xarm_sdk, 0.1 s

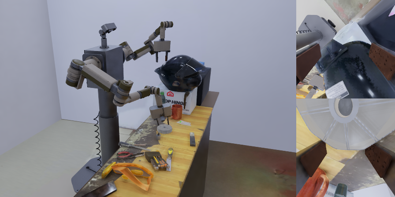R 448 12 28, 8 30 -95, -90 -40 -20, 66. L 289 470 406, -1 0 -100, 69 72 -1, 84. Camera 935 -1682 872, -32 88 -34, 94 34 0
right.set_servo_cartesian([448.4, 12.1, 27.7, -168.1, 13.7, -63.4])
right.set_gripper_position(672)
left.set_servo_cartesian([288.9, 469.7, 405.9, -179.4, -0.4, 136.3])
left.set_gripper_position(850)

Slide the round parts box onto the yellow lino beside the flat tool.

right.set_servo_cartesian([458.3, 1.0, 27.7, -168.1, 13.6, -63.6])
right.set_gripper_position(676)
left.set_servo_cartesian([288.9, 469.7, 406.2, -179.3, -0.3, 136.3])
